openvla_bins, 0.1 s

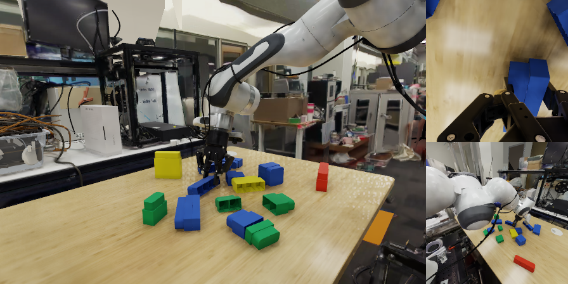R -8 126 793, -16 98 -8, 85 10 -51, 37. Camera 316, -1 -98 -21

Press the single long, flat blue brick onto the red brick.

131 115 124 134 127 126 0
